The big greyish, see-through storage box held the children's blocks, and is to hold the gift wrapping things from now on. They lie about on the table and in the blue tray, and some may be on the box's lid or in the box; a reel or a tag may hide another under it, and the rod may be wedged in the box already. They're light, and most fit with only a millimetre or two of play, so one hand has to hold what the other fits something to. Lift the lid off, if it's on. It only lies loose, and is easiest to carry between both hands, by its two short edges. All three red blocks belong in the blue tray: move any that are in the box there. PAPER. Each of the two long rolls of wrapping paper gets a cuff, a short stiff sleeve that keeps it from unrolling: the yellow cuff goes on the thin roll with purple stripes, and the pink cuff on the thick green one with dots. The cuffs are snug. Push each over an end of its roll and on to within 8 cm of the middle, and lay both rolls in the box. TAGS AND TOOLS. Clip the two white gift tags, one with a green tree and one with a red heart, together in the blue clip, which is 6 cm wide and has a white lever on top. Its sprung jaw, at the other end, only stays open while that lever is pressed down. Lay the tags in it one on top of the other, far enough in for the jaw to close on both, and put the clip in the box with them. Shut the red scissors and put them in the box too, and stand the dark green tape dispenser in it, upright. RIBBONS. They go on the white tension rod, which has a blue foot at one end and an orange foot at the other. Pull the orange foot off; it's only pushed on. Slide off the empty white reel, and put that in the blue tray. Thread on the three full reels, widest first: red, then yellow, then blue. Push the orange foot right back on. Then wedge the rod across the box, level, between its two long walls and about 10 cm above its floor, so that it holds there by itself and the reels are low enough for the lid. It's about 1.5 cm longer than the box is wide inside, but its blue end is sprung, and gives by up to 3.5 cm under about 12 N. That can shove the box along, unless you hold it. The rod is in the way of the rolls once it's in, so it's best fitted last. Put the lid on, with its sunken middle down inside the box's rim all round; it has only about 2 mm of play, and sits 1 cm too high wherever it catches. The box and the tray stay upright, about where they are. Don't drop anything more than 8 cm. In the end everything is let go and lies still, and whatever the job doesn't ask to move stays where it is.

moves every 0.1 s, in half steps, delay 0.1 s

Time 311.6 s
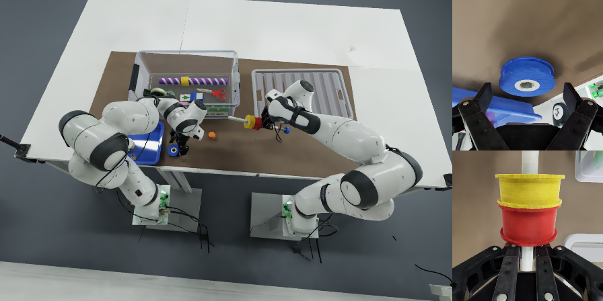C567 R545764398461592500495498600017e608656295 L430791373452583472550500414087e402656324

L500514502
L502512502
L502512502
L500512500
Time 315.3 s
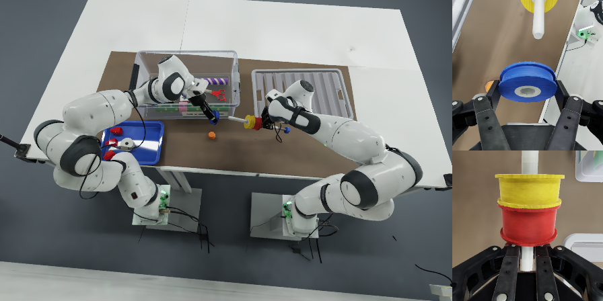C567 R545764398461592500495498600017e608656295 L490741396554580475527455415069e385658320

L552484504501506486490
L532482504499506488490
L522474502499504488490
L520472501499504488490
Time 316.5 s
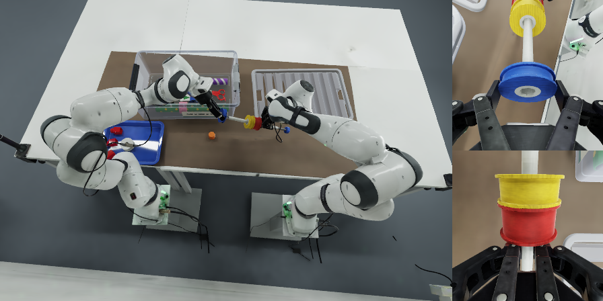C567 R545764398461592500495498600017e608656295 L497739397559577474522454414069e388657322

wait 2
L508506499
L516510499
L524516498
L528520500
L528522506
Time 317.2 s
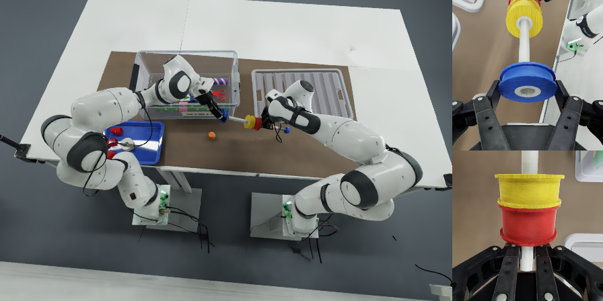C567 R545764398461592500495498600017e608656295 L499740395559576472521452415069e389657323

L527522512
L525518514
L525518516
L521514515
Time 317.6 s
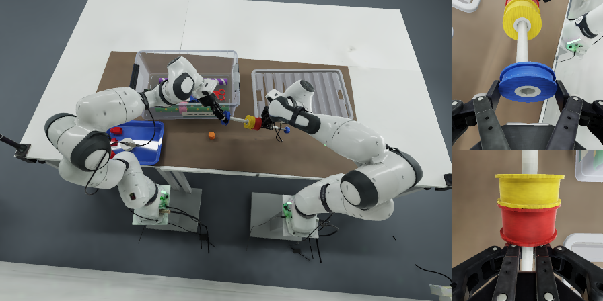C567 R545764398461592500495498600017e608656295 L502741395559576472521452415069e391657324

L515512515
L511510513
L509508513
L507506514
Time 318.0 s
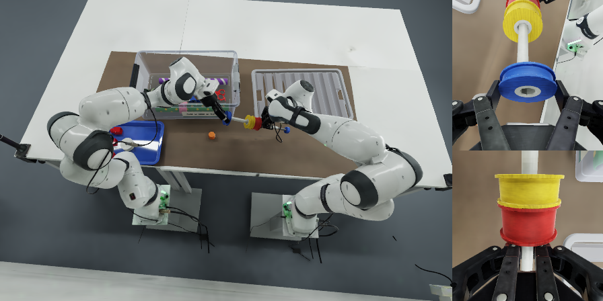C567 R545764398461592500495498600017e608656295 L503742395559576472522452415069e392657324

L507506510
L505506508
L504504504
hold
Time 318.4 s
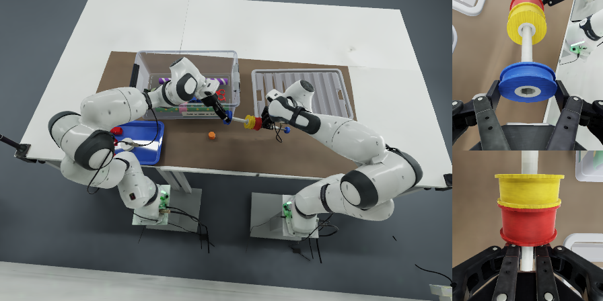C567 R545764398461592500495498600017e608656295 L504743397559577474523454414069e393657325

hold
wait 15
L502502498
L508504497
L512506499
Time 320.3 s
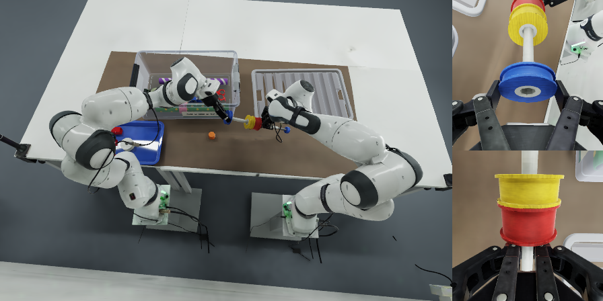C567 R545764398461592500495498600017e608656295 L504743397559577474523454414069e394657325

L516508499
L524512500
L532516502
L542520503
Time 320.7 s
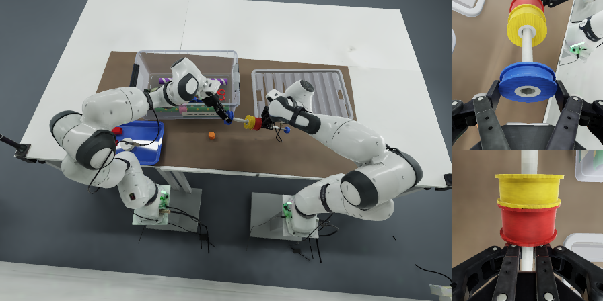C567 R545764398461592500495498600017e608656295 L505743396559576474522453415069e395657325

L548522505
L541520507
L529516508
L517510509
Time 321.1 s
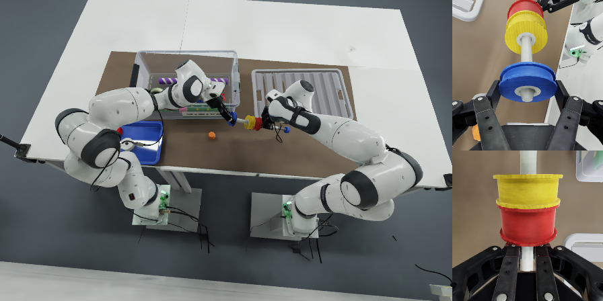C567 R545764398461592500495499600017e608656295 L510745396559576473522453415069e397657327

L511506509
L509504507
L507504508
L506506506
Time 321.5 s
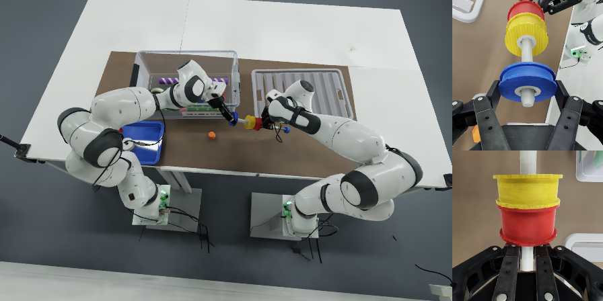C567 R545764398461592500495499600017e608656295 L511745396559576474522453414069e399657327

L506506506
L504504504
L502502504
hold
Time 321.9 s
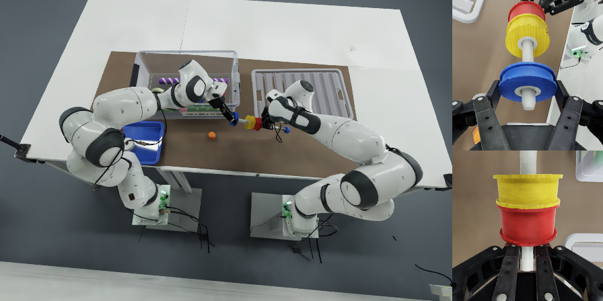C567 R545764398461592500496499600017e608656295 L512746396558577474522453414069e400657327

hold
hold
hold
L498500500500498498519
L498500500500498498519
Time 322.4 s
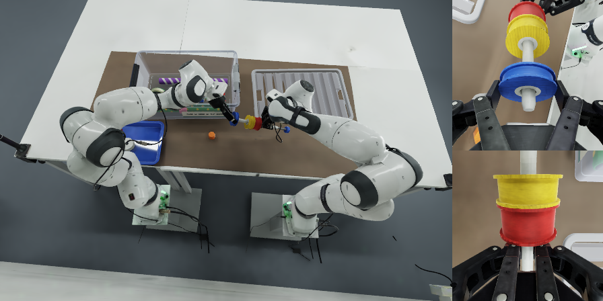C567 R545764398461592500496498600017e608656295 L512746397559577474522454414069e400657328

L498500500500500498519
L496502498500500500515
L496502496
L496502494
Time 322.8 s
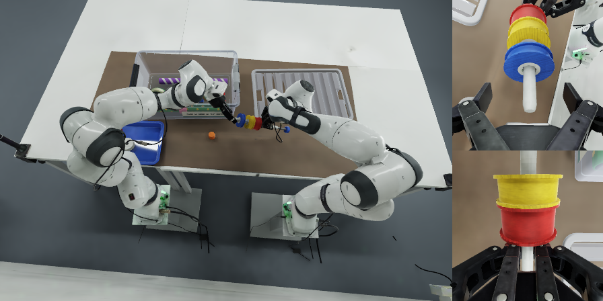C567 R545764398461592500496498600017e608656295 L512746397559576475523454414087e400657328

L496502494
L496502496
L496502496
L498500496
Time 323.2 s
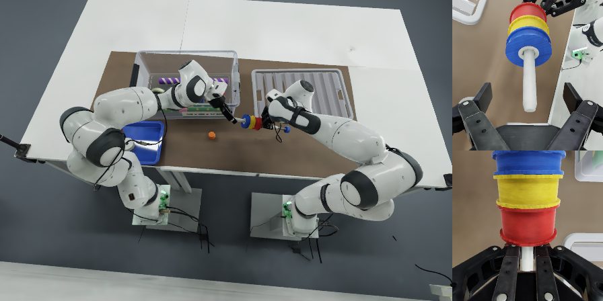C567 R546764398461592500496498600017e608656295 L512746397559577474523454414087e400657328

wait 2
L470486498
L442472496
L411480488
L386490476
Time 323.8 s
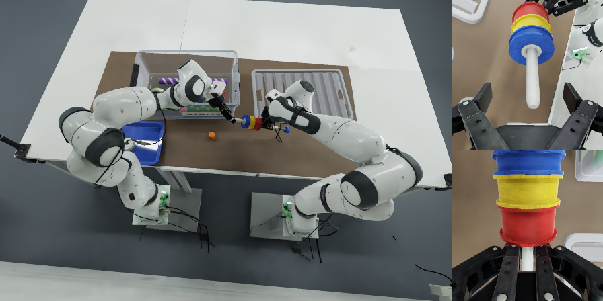C567 R545764398461592500496498600017e608656295 L508746398559576475524453415087e397657326

L383538454
L387582436
L403612432500492506500
L416622440499480510500
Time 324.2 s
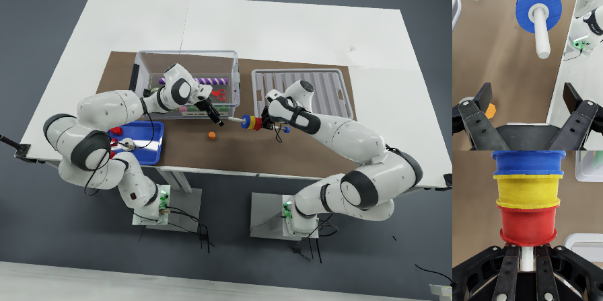C567 R545764398461592500496498600017e608656295 L493755393559576474524452416087e389657322

L439594460495462518500
L458564477492446523500
L475532492488434525494
L486516501488428527494
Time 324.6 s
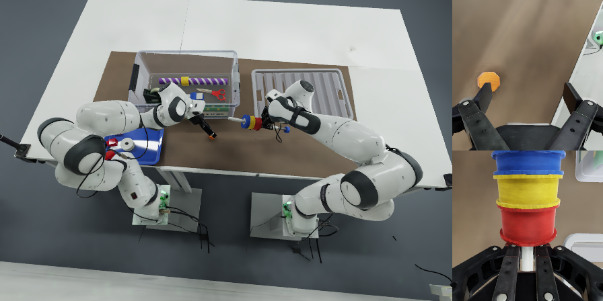C567 R545764398461592500495498600017e608656295 L485770389555582483547453426087e387657319

L486510507488428529492
L485508511488428531500
L485506515488428533500
L485504519488428533500
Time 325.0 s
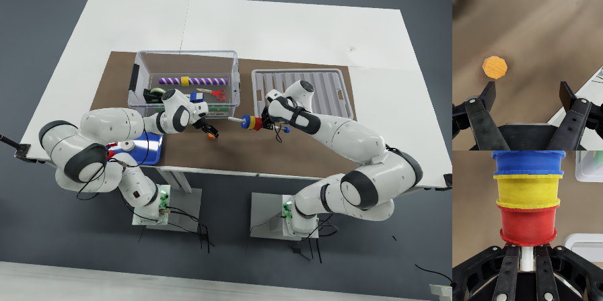C567 R545764398461592500495498600017e608656295 L484773389546589494577457452080e390657315

L487506521490428533495
L490508525490428535495
L494510528488428535493
L498512532488428535500
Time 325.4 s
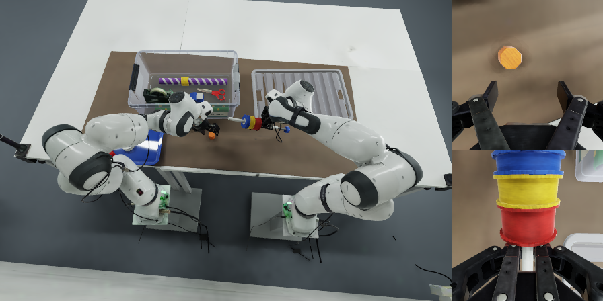C567 R545764398461592500495498600017e608656295 L482774391532595503594469487075e394657311

L500516532484428535500
L502520532484428535500
L502524532482428535500
L504526532484428535500
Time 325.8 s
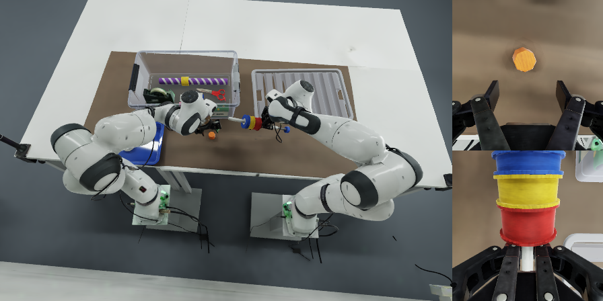C567 R545764398461592500495498600017e608656295 L481776393515599504596485524072e401656313

L506538530488442529495
L508550528492458523495
L505542522495476514495
L503528518497486510500
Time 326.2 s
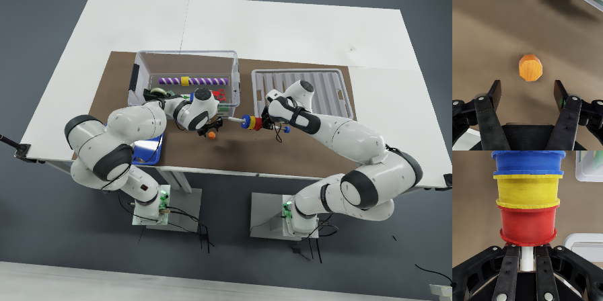C567 R545764398461592500495498600017e608656295 L482782395504600500588497547067e407656319

L503512516501492508500
L503500516502494506500
L503496514504496506500
L503496514504496506500
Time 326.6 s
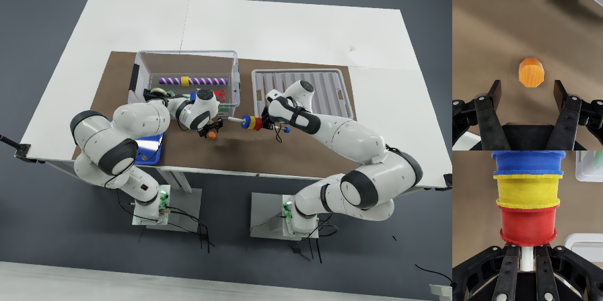C567 R545764398461592500495498600017e608656295 L482783395503600499587498549067e409657323

L503498510502498506500
L502500506
L500502504
L500504502
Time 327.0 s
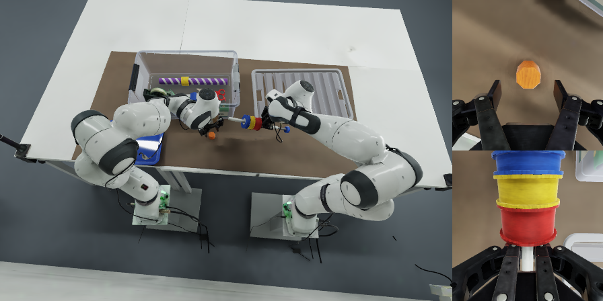C567 R545764398461592500495498600017e608656295 L482783397501600500587499550067e410657323

hold
hold
hold
hold
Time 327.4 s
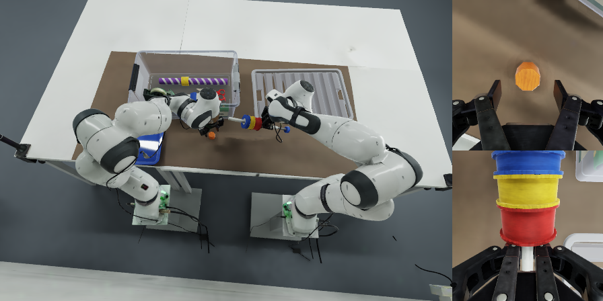C567 R545764398461592500495498600017e608656295 L482783397500600500587500550067e410657324

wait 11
L498516500
L498534500
L498550500
L498564502
L502556504
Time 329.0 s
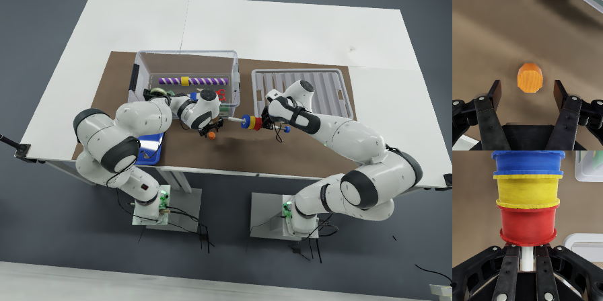C567 R545764398461592500495498600017e608656295 L481786397499600500587501549067e411657325

L504544504
L506528506
L504518506
L504512506
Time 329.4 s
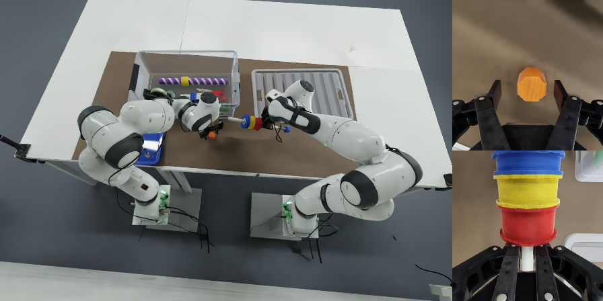C567 R545764398461592500495498600017e608656295 L481790396499600499587501549067e413658328

L504512506
L502512504
L500512502
L500510502500498498460
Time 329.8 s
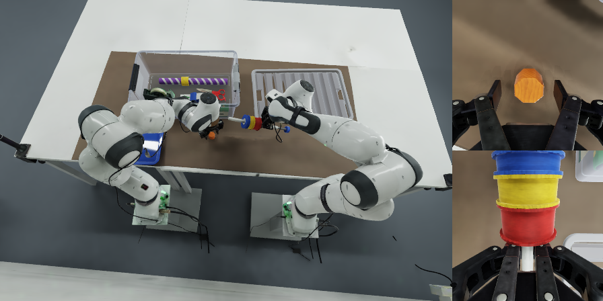C567 R545764398461592500495498600017e608656295 L482791397500600500587500549067e413658328

L500504502500500498460
L498500502500500500460
L498498502500500500460
L498496502500500500462
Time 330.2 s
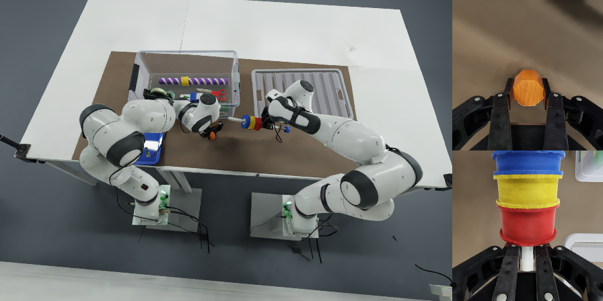C567 R545764398461592500495498600017e608656295 L482792397500600500587500550034e413658329

L498496500500500500466
L498496500500500500466
L498496500500500500466
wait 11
L502464498500500494490
L502432498499500490490
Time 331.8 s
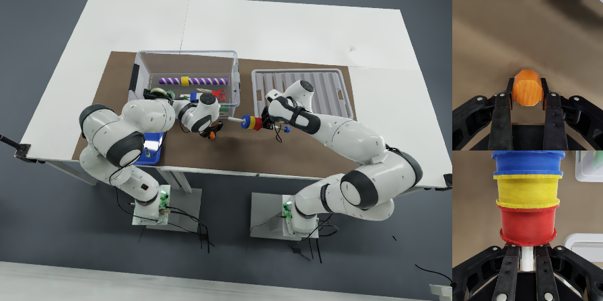C567 R545764398461592500495498600016e608656295 L482791397501600501587499550034e412658327

L508396495498500466490
L514372493498500446490
L513366491501500430490
L509372483503498424490
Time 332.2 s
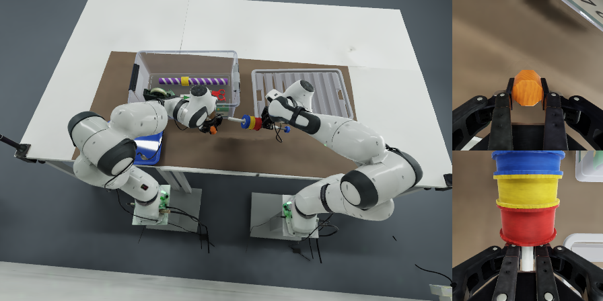C567 R545764398461592500495498600016e608656295 L485775399523597499584481550034e405657319

L509382479505498421490
L513388481504496420490
L517394485504496420490
L519394489502496420490
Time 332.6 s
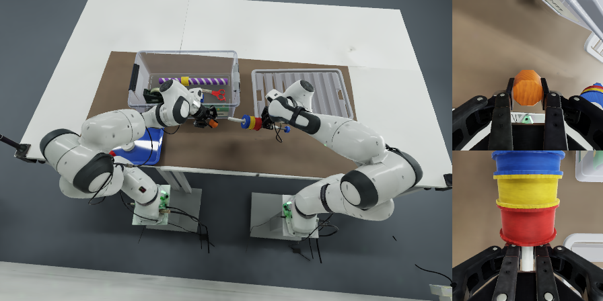C567 R545764398461592500495498600016e608656295 L487756398560580500569448551034e391658308

L523396490503496422490
L527396490503496422490
L539424489500498438490
L549454489499498454490
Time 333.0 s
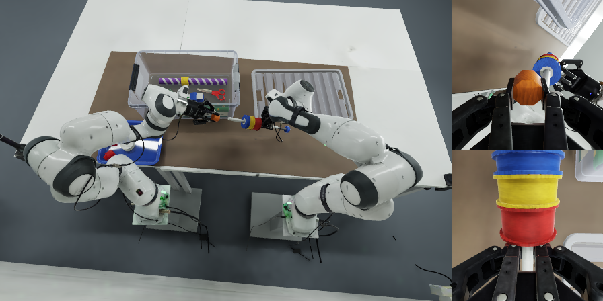C567 R545764398461592500495498600016e608656295 L491741398586550503542425550034e380660306

L539482491498498474490
L528498496499498486490
L512506501498498494490
L507510508
